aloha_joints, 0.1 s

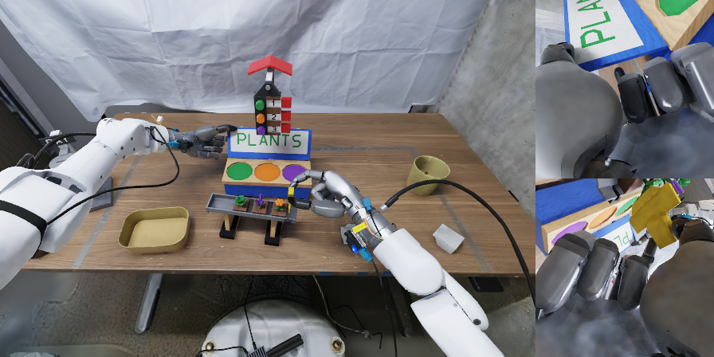R joints -85 -20 -5 -118 -19 15 10, 410 -24 176, 13 87 -47, -99 14 -1, 20, tips -67 -150 218, -67 -179 219, -31 -144 124, -10 -148 122, 4 -150 110. L joints 12 25 29 -46 -31 32 -41, 676 142 131, 1 -100 2, 40 -1 -92, 56, tips -59 129 228, -56 196 230, -23 144 133, -4 147 129, 10 155 118. Camera 42 15 612, 69 3 -73, 3 -100 -1
[0.211, 0.444, 0.515, -0.809, -0.547, 0.558, -0.708, 0.59, -0.059, 0.129, 0.228, -0.056, 0.196, 0.230, -0.023, 0.144, 0.133, -0.004, 0.147, 0.129, 0.010, 0.155, 0.118, -1.478, -0.348, -0.091, -2.058, -0.333, 0.258, 0.177, 0.21, -0.067, -0.150, 0.218, -0.067, -0.179, 0.219, -0.031, -0.144, 0.124, -0.010, -0.148, 0.122, 0.004, -0.150, 0.110]

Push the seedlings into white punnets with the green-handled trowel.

[0.207, 0.442, 0.519, -0.804, -0.545, 0.555, -0.710, 0.62, -0.059, 0.129, 0.228, -0.056, 0.195, 0.230, -0.023, 0.143, 0.133, -0.004, 0.147, 0.129, 0.010, 0.155, 0.118, -1.478, -0.348, -0.091, -2.058, -0.333, 0.258, 0.177, 0.14, -0.067, -0.150, 0.218, -0.067, -0.180, 0.219, -0.031, -0.144, 0.124, -0.010, -0.148, 0.122, 0.004, -0.150, 0.110]
